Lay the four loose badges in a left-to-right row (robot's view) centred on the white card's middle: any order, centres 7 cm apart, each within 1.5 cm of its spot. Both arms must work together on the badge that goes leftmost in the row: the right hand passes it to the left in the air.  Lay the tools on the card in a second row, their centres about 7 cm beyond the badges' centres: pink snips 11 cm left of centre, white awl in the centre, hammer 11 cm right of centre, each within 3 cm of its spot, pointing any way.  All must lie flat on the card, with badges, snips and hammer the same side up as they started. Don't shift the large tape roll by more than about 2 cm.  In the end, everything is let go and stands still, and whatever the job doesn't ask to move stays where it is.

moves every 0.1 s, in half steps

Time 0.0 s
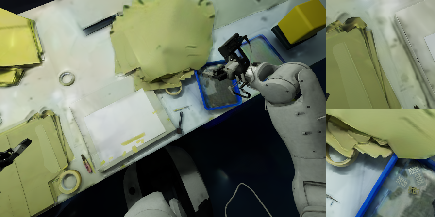C579 R547624322443559557572503569120e601589209 L367619245490560579599500513120e415609135

R507512504500500500460
R513524506500500500460
R532558512489504491460
R545584518480508483460
R561608524468512472460
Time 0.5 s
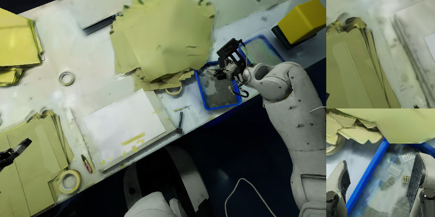C579 R555638325450569553575503566054e599589214 L367619245490560579599500513120e415609135

R566620528460514467470
R557612526462514467486
R543602524467514471495
R521584516476510479500
R506570511482508484500
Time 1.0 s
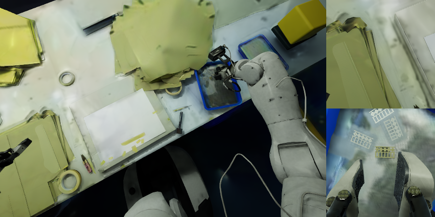C579 R567665329476591533582501557032e589590230 L367619245490560579599500513120e415609135

R501546508489504491500
R496530505
R497512503
R498506499
hold
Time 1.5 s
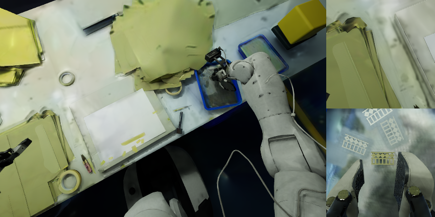C579 R567670330479593531583500556032e585591234 L367619245490560579599500513120e415609135

hold
R501508498
R504516498500502500500
R503528497
R501532498
R500522497
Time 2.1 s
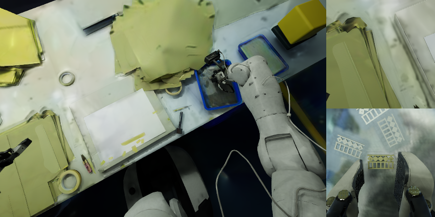C579 R568675329479593531583500555032e583592234 L367619245490560579599500513120e415609135

R498512499
R499504502
R498504499
R498504496
R498504496
R500504497
R500504497
R500504497
R500504497
R500504497
R500504497
R500504497
R500504497
R500504497
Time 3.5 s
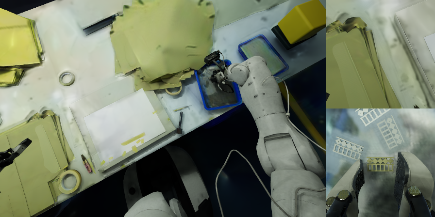C579 R567676330479593531583500555032e583592235 L367619245490560579599500513120e415609135

R500504497499500502486
R500504497499500502486
R500504497500500500491
R498504496500500500493
R498504496500500500493
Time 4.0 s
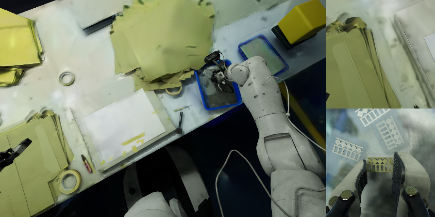C579 R568676330479592532583500555025e583592235 L367619245490560579599500513120e415609135

R500504494497500500493
R500504494
R500504497
R500504497
R500504497
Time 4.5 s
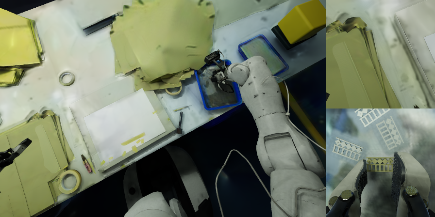C579 R568676330478592531583501555025e583592235 L367619245490560579599500513120e415609135

R500504494
R500504494
R500504494
R501504496
R501504496
R501504496
R501504496
R501504496
R501504496
R501490496
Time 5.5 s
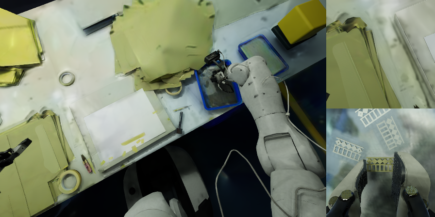C579 R567676330478593531583501555025e583592235 L367619245490560579599500513120e415609135

R501476496
R493440496500496500490
R483408498504492501490
R445412478506488500490
R414432456503486500490
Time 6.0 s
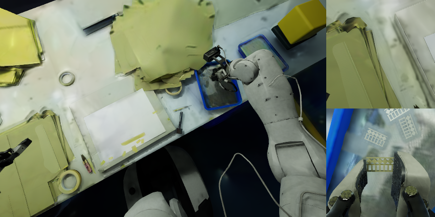C579 R560662324477593529580501560025e589591230 L367619245490560579599500513120e415609135

R384464441502482501490
R381482438503482500490
R374494432502482501490
R372494430502482501490
R374494435502484501490
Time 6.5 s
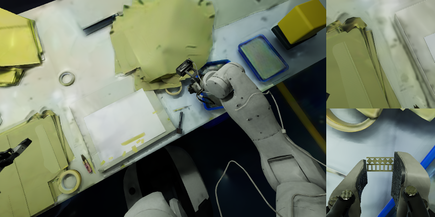C579 R533659309474593526572501569025e588596224 L367619245490560579599500513120e415609135

R372494433502484501490
R372494433502482501490e471516512
R371490435500482503490e466512518
R374490437502482501490
R371490438502482501490
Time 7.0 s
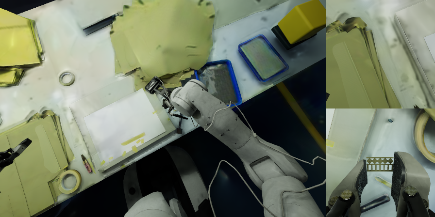C579 R499659290470593522561501580025e577602226 L367619245490560579599500513120e415609135

R371492435502482501490
R373490436502484501490
R371490435500484503490e432512526
R371492435500484503490e427506529
R376494439503482500490
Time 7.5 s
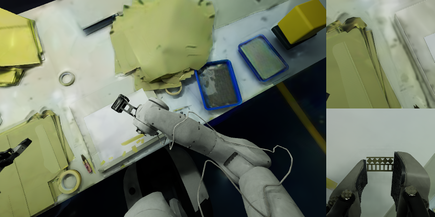C579 R467659273467593517549501587025e559607229 L367619245490560579599500513120e415609135

R374492437502482501490
R380500440502484501490
R387510444502486501490
R417534459500488500490e438494507
R442550473500490500490e457492507
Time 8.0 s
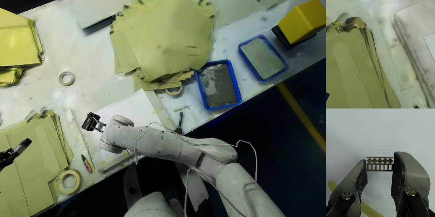C579 R441664258465593513537501593025e540608230 L367619245490560579599500513120e415609135

R477552493
R492542501
R500524506
R502510504
R499500504
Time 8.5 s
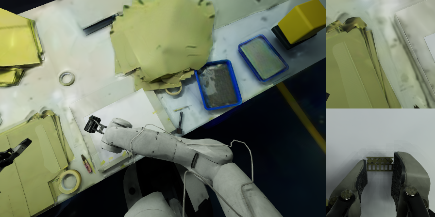C579 R439672257465593512536501593025e537608229 L367619245490560579599500513120e415609135

R500498506
R500496506
R499496507
R500496506
R500498506
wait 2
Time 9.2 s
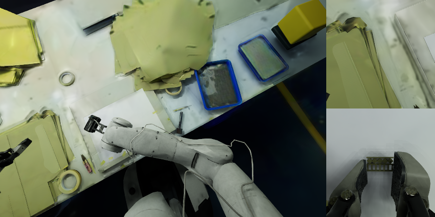C579 R439671257465593513536501593025e537608229 L367619245490560579599500513120e415609135

hold
hold
hold
R500500500500500500514
R500500500500500500510
R500500500500500500507
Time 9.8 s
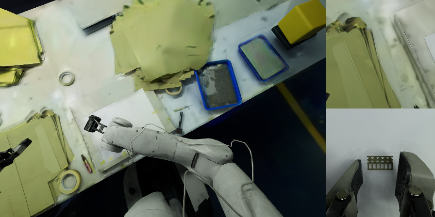C579 R439671258465593513536501593035e538608229 L367619245490560579599500513120e415609135

hold
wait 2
R500488500
R500476500
R513448509500504500500
R530430518500510500500
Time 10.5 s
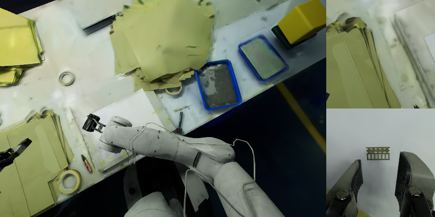C579 R442665259466593513538501592035e540607231 L367619245490560579599500513120e415609135

R567442542500518500500
R597464559497522500500e581484526
R618488569497526497500e594480524
R618494572500526497500
R618498569497528497500
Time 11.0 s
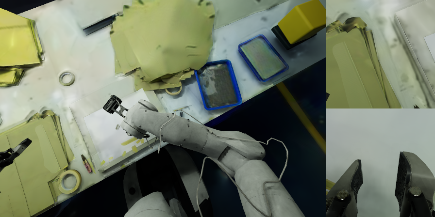C579 R466658274470594518556502583035e559603235 L367619245490560579599500513120e415609135

R619502567497528497500
R619500570498528496500
R619502567497526497500e575464505
R618500569498526499500e573460505
R622500573498528496500
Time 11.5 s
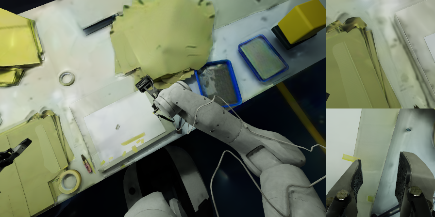C579 R496658292476595522574503567035e576597235 L367619245490560579599500513120e415609135

R621500569498528496500
R621502569498528496500
R621504569497528497500
R621502569497528497500
R624502568497528497500
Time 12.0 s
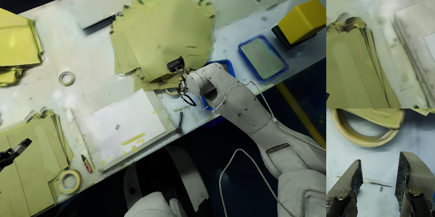C579 R525658309484595525588503547035e586590234 L367619245490560579599500513120e415609135

R621502569497526497500
R619504567497528497500e514474515
R616502567497528497500e505476518
R605516560498524496500
R586530551497522497500
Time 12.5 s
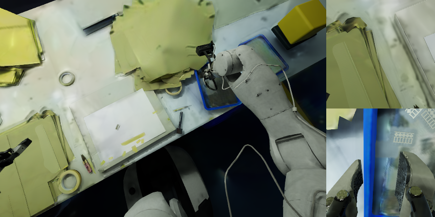C579 R554661325492596526596501527035e588586237 L367619245490560579599500513120e415609135

R550546531498516499500
R524554515498512499500
R506546500
R500530497
R498514499
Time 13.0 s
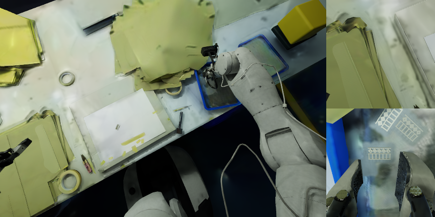C579 R559670329494597526598501519035e583588239 L367619245490560579599500513120e415609135

R497506497
R497502497
R497502497
R497502497
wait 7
R500510500
R498520499
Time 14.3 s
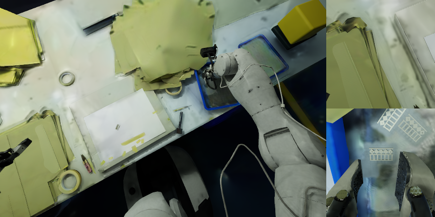C579 R559671328494597525598501520035e582589239 L367619245490560579599500513120e415609135

R500528500
R500532500
R502522501
R500510500
R500506500
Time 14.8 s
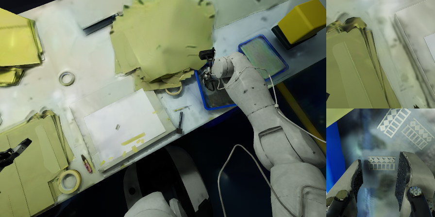C579 R559676329494597525598501520035e580590240 L367619245490560579599500513120e415609135

R501506498
R501504498
R503504497
R503504497
R503504497
R501504498
R501504498
R501504496
R501504496
R501504496
R501504496
R501504496
R501504496500500500483
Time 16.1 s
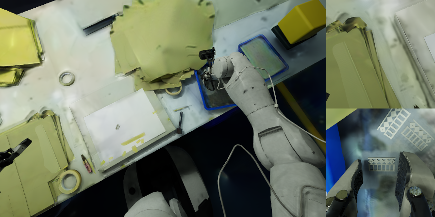C579 R558676329494596526598501520032e580590240 L367619245490560579599500513120e415609135

R501504496500500500483
R505504497498500499489
R505504497498500499493
R505504497498500499493
R504504495498500499493
R503504497
R503504497
R504504495
R504504495
R503504497
R503504497
R504504495
R504504495
R503504497
R503504497
R504504495
R504504495
R503504497
R503490497
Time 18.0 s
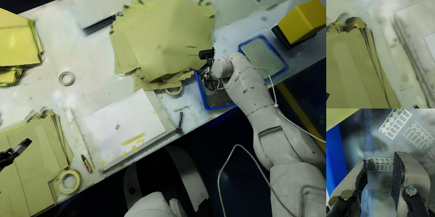C579 R558676329494597525598501520025e581590240 L367619245490560579599500513120e415609135

R504476495
R491440495502494501490
R478408494503488503490
R440414474504480501504
R408432454503476500500
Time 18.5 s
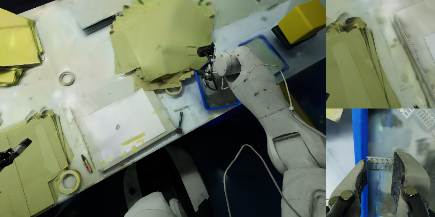C579 R551662323492597524596500529025e587587237 L367619245490560579599500513120e415609135

R379466434500472503490
R376484432502472501490
R373496426500472500504
R370496426502472501500
R371494429500472503490
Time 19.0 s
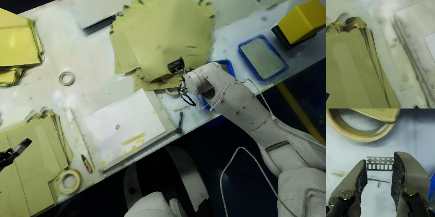C579 R521660305487597522587500550025e584590236 L367619245490560579599500513120e415609135

R369492428500472503490
R371492429503472503504
R369492428502472501500e450512523
R370492426500472503490e442508529
R371490432502472501490
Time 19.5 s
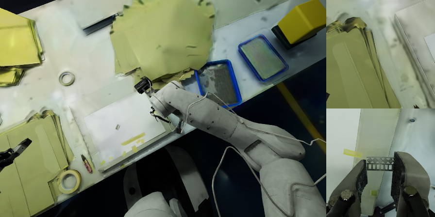C579 R493660287483597518574501567025e573595240 L367619245490560579599500513120e415609135

R372492430502474501504
R371492429500474503500
R379500431500474503490e418504521
R384508435502474501490e416498520
R414530456503478500504
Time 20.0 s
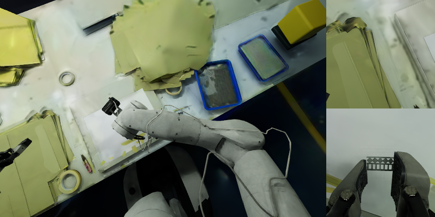C579 R461662268478597513556501583025e552598243 L367619245490560579599500513120e415609135

R437548472502482501500
R471552488500492500490
R488544495
R497524503502498501504e499494507
R499508502e502490513
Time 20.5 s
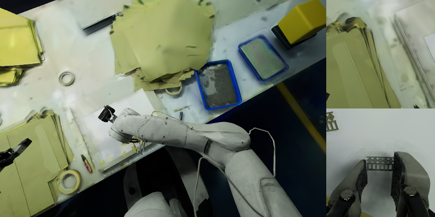C579 R455672264477597512550501587025e546600242 L367619245490560579599500513120e415609135

R501498508502500501490
R499496507
R498494506502500501504
R498494506
R498494506502500501490
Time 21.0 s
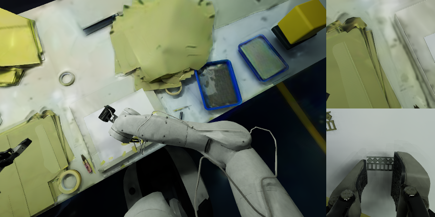C579 R455672265477597512550501587025e546599243 L367619245490560579599500513120e415609135

R498496506
R497498503500500500504
hold
R500498500500500500490
hold
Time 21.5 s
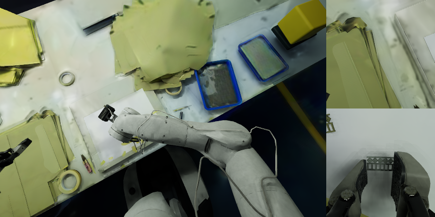C579 R455672265477596513550501587025e546599243 L367619245490560579599500513120e415609135

R500500500500500500504
hold
R500500500500500500490
hold
R500500500500500500504
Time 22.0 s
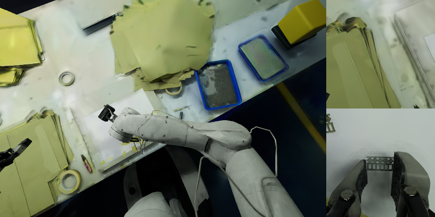C579 R455672265477596513550501587025e546599243 L367619245490560579599500513120e415609135

R500500500500500500514
R500500500500500500508
hold
hold
hold
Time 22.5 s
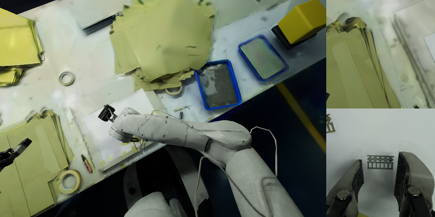C579 R455672265477596513550501587033e547599243 L367619245490560579599500513120e415609135

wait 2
R500488500
R500474500
R515448513500508500500
R531432522502516501500
R566444550503530503500
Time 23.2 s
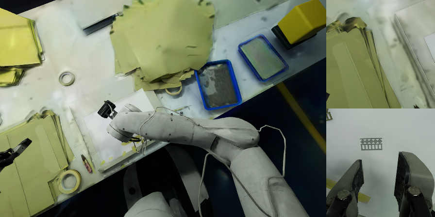C579 R460662268478596514557501582033e551596245 L367619245490560579599500513120e415609135

R596464566504538501500e582468516
R618488574503542500500e590468510
R617494576504540501500
R618500574503542500500
R617502573503544500500
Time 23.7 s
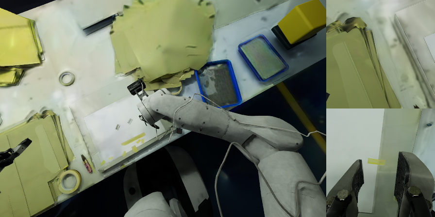C579 R488658287484596524583500555033e571590245 L367619245490560579599500513120e415609135

R617502573503544500500
R620502573503542500500
R620502576503542500500
R621502574503544500500
R621502574503544500500
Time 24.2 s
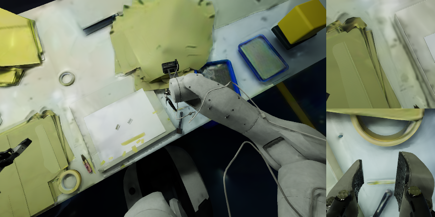C579 R517658305494595530598500521033e583587241 L367619245490560579599500513120e415609135

R621502574503544500500e521502479
R621502574503544500500e513506482
R619504570502544501500
R618504572503544500500
R618504574503544500500
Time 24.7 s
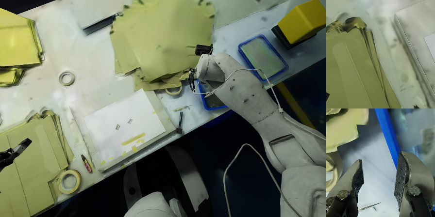C579 R547659324506594532598500483033e585587239 L367619245490560579599500513120e415609135

R592520570503540500500
R572534566504534501500e450522520
R534546549502524501500e440526520
R512550535500520503500
R496538520500510503500
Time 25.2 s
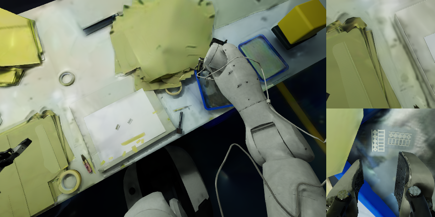C579 R559668336513594532592501460033e575590243 L367619245490560579599500513120e415609135

R498524511
R499510507
R499504504
hold
hold
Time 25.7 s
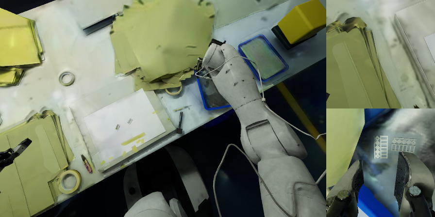C579 R559670338513594532591501459033e571591244 L367619245490560579599500513120e415609135

hold
R500508500501500498490
R500518500500500500490
R500530497498500499493
R500532497
R498522499
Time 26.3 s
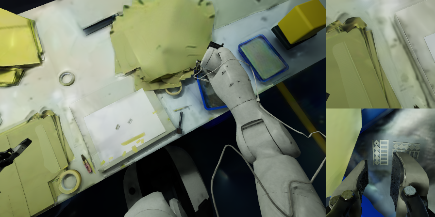C579 R559675338513594532591501460023e569592245 L367619245490560579599500513120e415609135

R500512497
R500504500
R501504498
R500504497
R500504497
R500504497
R500504497
R500504497
R500504497
R500504497
R500504497
R501504496
R501504496
R501504496
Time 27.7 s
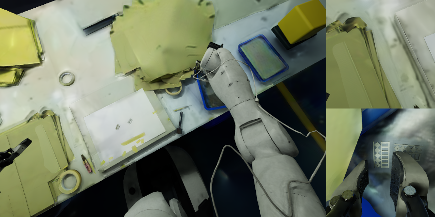C579 R559676338514594532591501459022e568592245 L367619245490560579599500513120e415609135

R501504496499500502486
R501504496499500502486
R500504497500500500491
R500504497500500500495
R500502497500498500495
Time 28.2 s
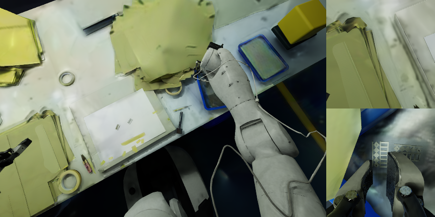C579 R559676338513594533591501460014e568592245 L367619245490560579599500513120e415609135

R500502497497500500495
R500504497497500500504
R500504497
R500502497
R500502497
R500502497
R500502497
R500502497
R500502497
R500502497
R500502497
R500502497
R500502497
R500502497
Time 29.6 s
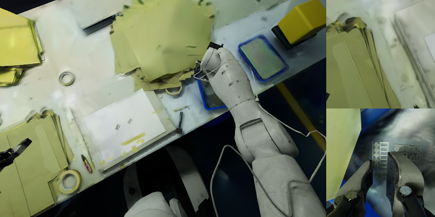C579 R559676338513594532591501459013e569592244 L367619245490560579599500513120e415609135

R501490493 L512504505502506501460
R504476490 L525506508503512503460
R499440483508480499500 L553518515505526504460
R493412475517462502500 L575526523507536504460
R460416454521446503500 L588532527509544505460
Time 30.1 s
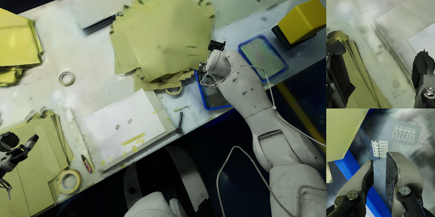C579 R556664333506592540597504476010e582591237 L379622249505555583600504492056e415608133

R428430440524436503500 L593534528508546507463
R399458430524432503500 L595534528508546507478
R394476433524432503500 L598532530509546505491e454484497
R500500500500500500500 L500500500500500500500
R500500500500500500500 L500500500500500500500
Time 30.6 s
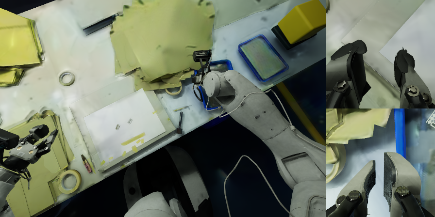C579 R542658322488586550599506514007e594588227 L393626254524551582594509467027e410606132

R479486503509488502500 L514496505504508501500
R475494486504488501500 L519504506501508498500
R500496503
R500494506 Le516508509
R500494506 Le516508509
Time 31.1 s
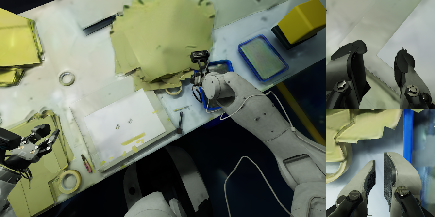C579 R539657321484585551598507519007e595587227 L396626255527550582593509464027e410607132

R500494506
R500494506
R500496503
hold
hold
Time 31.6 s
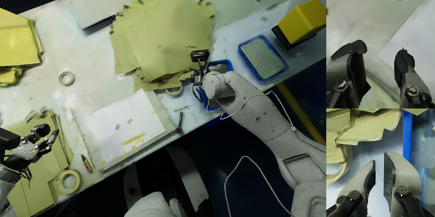C579 R539657322484584551598507519007e595587227 L396626255527550582593509464027e411607133

hold
hold
hold
R509500505500500500514
R519500509500500500512
